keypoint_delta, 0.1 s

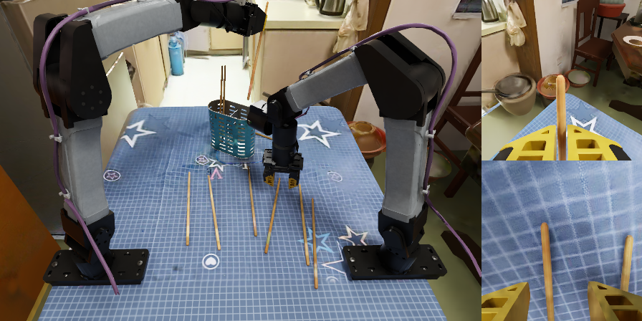R 112 554 551, 4 100 -4, 97 -5 -22, 36. L 50 199 754, 74 26 62, 64 -2 -76, 4. Camera 582, 0 65 76, 100 0 0

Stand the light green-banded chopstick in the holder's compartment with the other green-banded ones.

R494508501488499510497503506 L500500500497500503503500497
